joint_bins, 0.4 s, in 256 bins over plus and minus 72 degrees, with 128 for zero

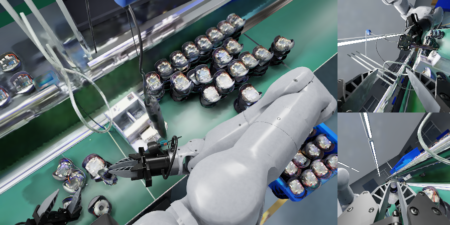R joints -25 -9 -46 -131 85 -49 31, 213 -48 247, 47 86 20, 75 -26 -61, 13. L joints 122 -42 -75 -108 60 -52 46, 250 82 219, 36 -84 41, -20 -50 -84, 64. Camera 45 -114 841, 32 -24 -92, -61 -79 -1

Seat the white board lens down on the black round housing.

127 129 128 130 145 126 147 0 109 128 144 123 159 135 139 197
